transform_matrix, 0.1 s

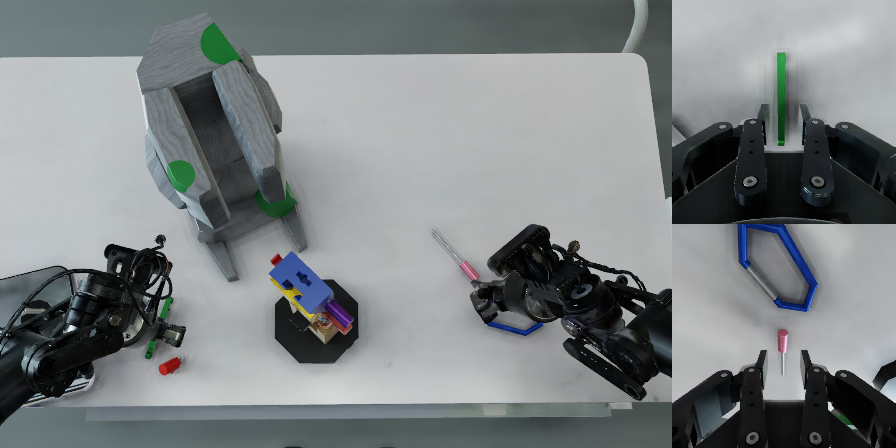R 382 -209 64, 32 28 -90, -66 75 0, 37. L 298 299 40, 8 -3 -100, -28 -96 1, 30. Camera 141 18 1183, 28 1 -96, 2 -100 0
right matrix: -0.683 -0.656 0.321 0.382 -0.593 0.755 0.281 -0.209 -0.426 0.001 -0.904 0.064; gripper: 0.037
left matrix: 0.958 -0.278 0.075 0.298 -0.276 -0.961 -0.034 0.299 0.082 0.011 -0.997 0.040; gripper: 0.030

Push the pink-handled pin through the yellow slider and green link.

right matrix: -0.683 -0.656 0.322 0.382 -0.593 0.755 0.280 -0.208 -0.426 0.001 -0.905 0.064; gripper: 0.036
left matrix: 0.957 -0.280 0.079 0.302 -0.278 -0.960 -0.030 0.299 0.084 0.007 -0.996 0.028
